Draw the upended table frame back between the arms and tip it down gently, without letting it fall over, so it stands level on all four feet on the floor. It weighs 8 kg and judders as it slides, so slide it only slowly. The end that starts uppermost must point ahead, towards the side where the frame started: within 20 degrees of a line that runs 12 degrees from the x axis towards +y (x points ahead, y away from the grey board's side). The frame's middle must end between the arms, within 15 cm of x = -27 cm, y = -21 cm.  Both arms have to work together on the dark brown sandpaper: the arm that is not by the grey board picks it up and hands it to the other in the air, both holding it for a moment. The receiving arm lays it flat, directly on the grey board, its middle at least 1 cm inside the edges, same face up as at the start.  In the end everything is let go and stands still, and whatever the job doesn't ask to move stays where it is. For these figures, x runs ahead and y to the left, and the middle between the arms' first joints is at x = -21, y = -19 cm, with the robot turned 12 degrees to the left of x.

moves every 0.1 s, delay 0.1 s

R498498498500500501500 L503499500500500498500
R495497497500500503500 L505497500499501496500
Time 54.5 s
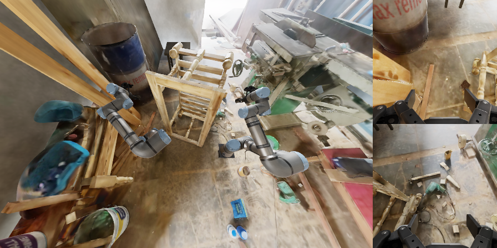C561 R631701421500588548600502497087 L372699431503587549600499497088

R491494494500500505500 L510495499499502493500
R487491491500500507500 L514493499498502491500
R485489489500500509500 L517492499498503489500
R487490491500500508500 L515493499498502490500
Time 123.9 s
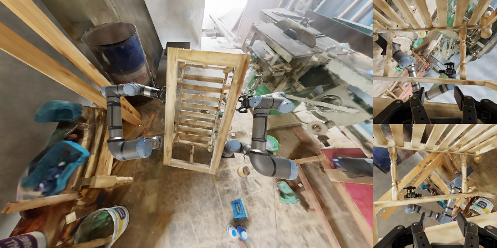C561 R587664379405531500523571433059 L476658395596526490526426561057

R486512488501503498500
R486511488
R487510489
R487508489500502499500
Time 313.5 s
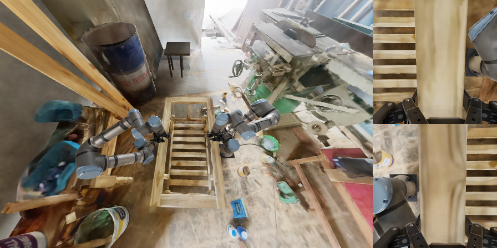C561 R559724334503600495400503502070 L448726336500600501400500502073

R497507499 L504502501
R497506499 L504501501501500497490
R497505499 L504501501501500497490
R497505499 L504500501501500497490
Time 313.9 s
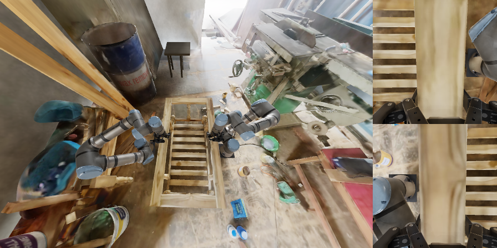C561 R559726334503600495400503502070 L448727336500600501400500502073

R498504499 L504499501
R498504499 L505499501
R498504499 L505499501
R498504499 L504499501
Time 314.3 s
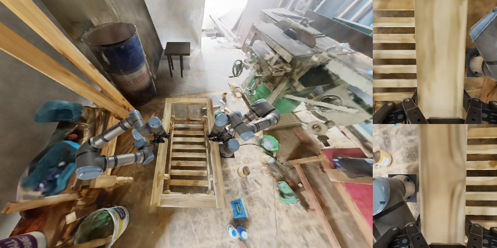C561 R559727334503600495400503502070 L448728336501600501400501502073

R497504499 L504499501
R497504499500500502490 L504499501
R497504499 L504499501
R497504499 L505499501
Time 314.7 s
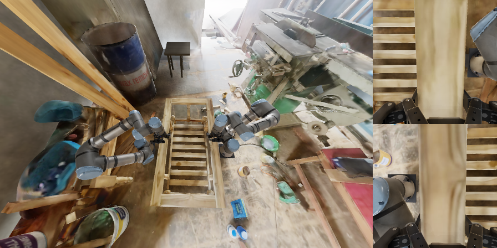C561 R559728334503600495400503502070 L448729336501600501400501502073

R497503499 L504499501
R497502499 L504499501
R497502499 L504499501
R497502499 L504499501
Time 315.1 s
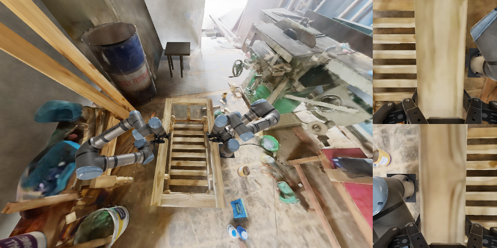C561 R559729334502600495400502502070 L448730336501600501400501502073

R497502499 L504499501
R497502499 L504499501
R497502499 L504499501
R497502499 L504498501
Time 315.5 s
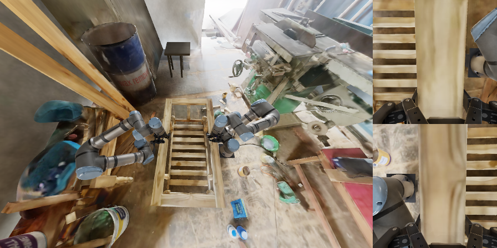C561 R559730334502600495400502502070 L448730336501600501400501502073

R497501499 L504498501
R497502499 L504498501
R497501499 L504498501
R497501499 L503498501
R496501499 L503498501
R496501499 L503498501
R496501499 L503498501
R496501499 L503498501
R496501499 L503498501
R496501499 L503498501
R496501499 L503498501
R496501499 L503498501
R496501499 L503498501
R496501499 L503498501
R496501499 L503499501
R496501499500500501517 L503498501500500498515
R496501499500500501517 L503498501500500498515
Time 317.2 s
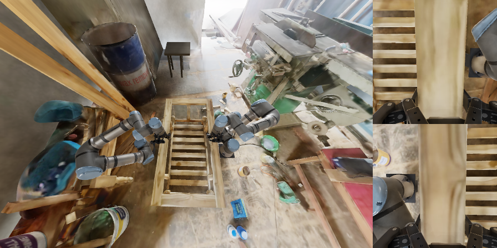C561 R560730334502600495400502502070 L448730336502600501400502502073

R496500499500500501517 L503498501500500498515
R496500499500500501517 L502499501500500499515
R497501499500500501514 L501500500500500500508
R500500500 L500500500
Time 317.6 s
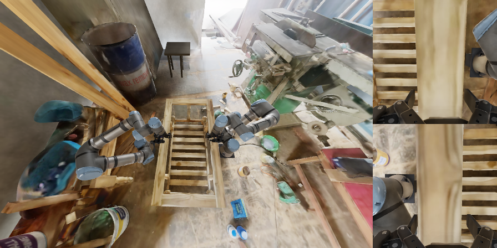C561 R559730334501600495400501501088 L449730336503600501400503502088

R500500500
hold
hold
hold
hold
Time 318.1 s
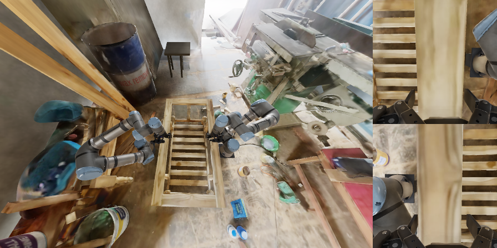C561 R559730334501600495400501501087 L449730336503600501400503502088

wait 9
R500496500 L500496500
R500493500 L500493500
R500487501 L500487501
R500482501 L500483501
R500478502 L500479502
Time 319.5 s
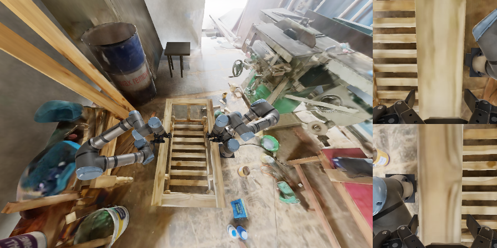C561 R559729334501600495400501502087 L449728336503600501400503502088

R500479502 L500480502
R500478503 L500479503
R501478504 L499479504
R501477505 L499478505
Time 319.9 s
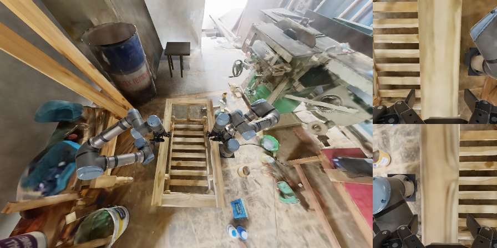C561 R559724335501600495400501502087 L449723337503600501400503502088

R501476506 L499477506
R501476506 L499477506
R501481505 L499482505
R501481506 L499482506
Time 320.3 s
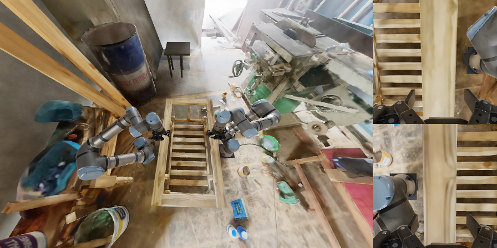C561 R559718336501600495400501502087 L449718338503600501400503502088

R501481507 L499482507
R502480508 L499480509
R502478509 L499479510
R502478510 L499478511
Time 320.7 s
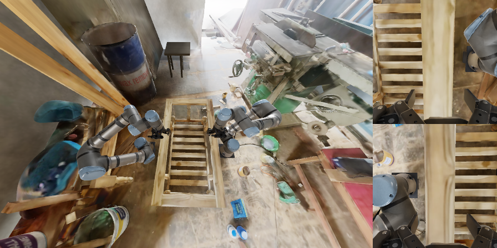C561 R560714338501600495400501502087 L448714340503600501400503502088

R502482508 L499483509
R502482509 L499483509
R502482510 L498483510
R502481512 L498482512
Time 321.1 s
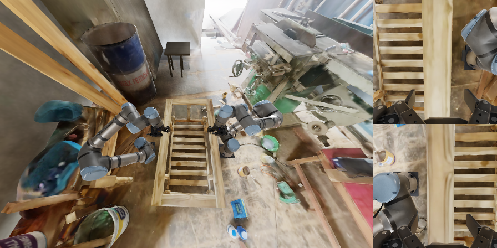C561 R560709340501600495400501502087 L448709342503600501400503502088

R502480513 L498481513
R502480514 L498481514
R502484511 L499485511
R502485512 L498485512
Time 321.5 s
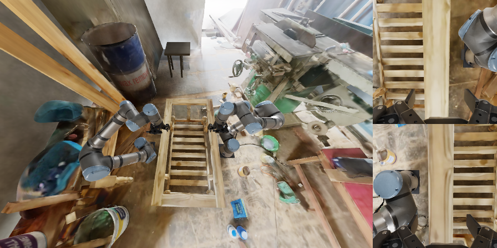C561 R561705343501600495400501502087 L448704345503600501400503502088

R503485513 L498485513
R503484514 L498484515
R503485513 L498485514
R503486512 L498487513
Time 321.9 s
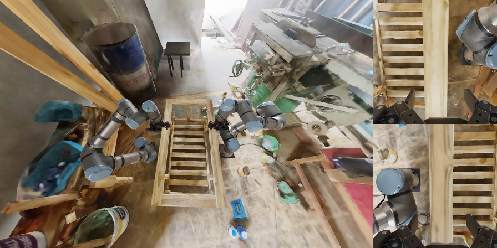C561 R561701346501600495400501502087 L447701348503600501400503502088

R502487511 L498488512
R502491508 L499492509
R501494506 L499495506
R501496503 L500497503
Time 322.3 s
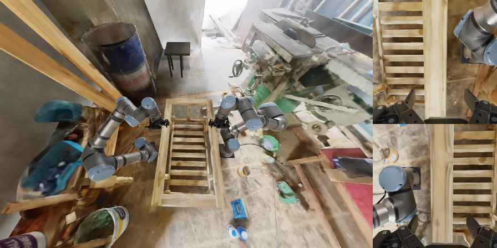C561 R562698348501600495400501502087 L447698350503600501400503502088

R500498502 L500499502
hold
hold
hold
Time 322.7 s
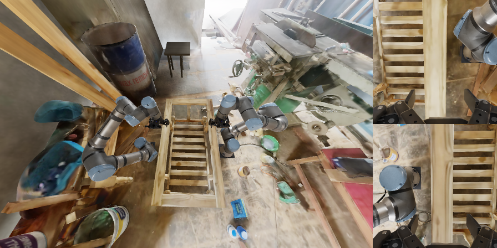C561 R562698349501600495400501502087 L447697351503600501400503502088

hold
hold
hold
hold
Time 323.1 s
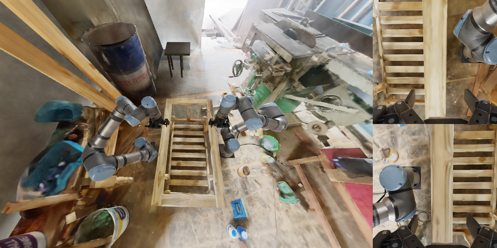C561 R562697349501600495400501502087 L447697351503600501400503502088

hold
hold
hold
hold
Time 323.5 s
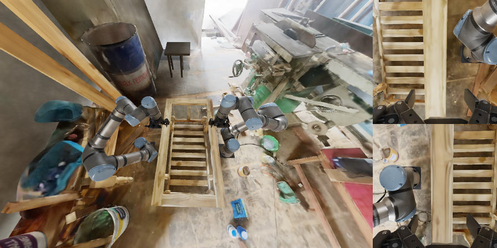C561 R562697349501600495400501502087 L447697351503600501400503502088

hold
hold
hold
hold
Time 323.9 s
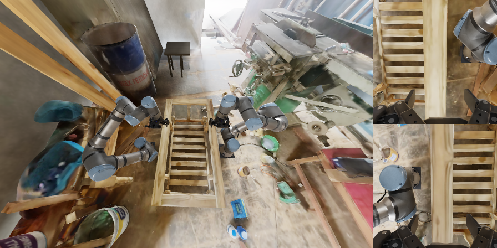C561 R562697349501600495400501502087 L447697351503600501400503502088

done
